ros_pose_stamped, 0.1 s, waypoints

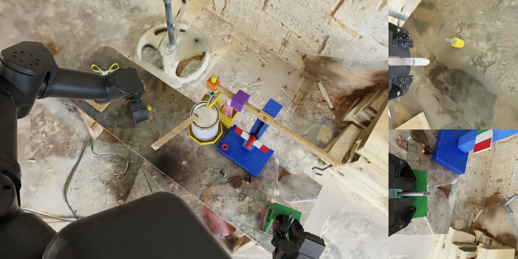R 336 -208 142, 71 19 -68, 25 -97 -2, 12. L 433 520 71, 25 37 -90, -82 58 1, 11. Camera 148 18 995, 29 21 -93, 58 -81 0
right_pose: {position: {x: 0.3355, y: -0.2080, z: 0.1418}, orientation: {x: -0.909, y: -0.111, z: -0.397, w: 0.057}}
right_gripper: {position: 0.0122}
left_pose: {position: {x: 0.4327, y: 0.5201, z: 0.0705}, orientation: {x: -0.448, y: 0.864, z: 0.110, w: 0.201}}
left_gripper: {position: 0.0110}

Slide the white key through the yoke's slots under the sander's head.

right_pose: {position: {x: 0.3360, y: -0.2078, z: 0.1426}, orientation: {x: -0.907, y: -0.112, z: -0.401, w: 0.057}}
right_gripper: {position: 0.0000}
left_pose: {position: {x: 0.4048, y: 0.4887, z: 0.0838}, orientation: {x: -0.481, y: 0.848, z: 0.109, w: 0.194}}
left_gripper: {position: 0.0000}
